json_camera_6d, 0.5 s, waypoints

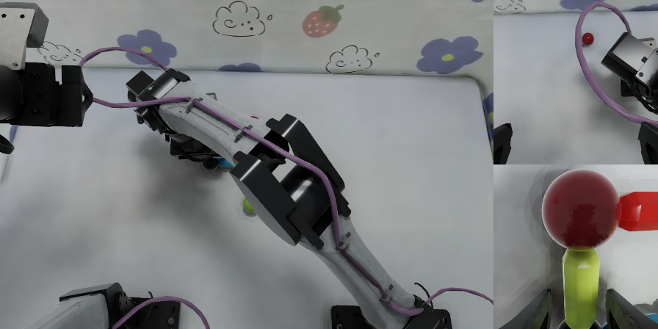R -76 -30 766, 22 23 95, 98 -6 -21, 37. L -255 -88 474, 5 -14 99, 100 5 -5, 90. Camera 726, -3 -34 -94
{"right": {"position": [-0.076, -0.030, 0.766], "rotation": [-0.003, -0.970, 0.242, 0.975, -0.056, -0.213], "gripper": 0.037}, "left": {"position": [-0.255, -0.088, 0.474], "rotation": [0.044, -0.989, -0.144, 0.998, 0.051, -0.045], "gripper": 0.090}}

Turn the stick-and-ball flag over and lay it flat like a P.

{"right": {"position": [-0.075, -0.050, 0.765], "rotation": [-0.001, -0.978, 0.210, 0.982, -0.041, -0.185], "gripper": 0.036}, "left": {"position": [-0.255, -0.088, 0.474], "rotation": [0.044, -0.989, -0.144, 0.998, 0.051, -0.045], "gripper": 0.090}}
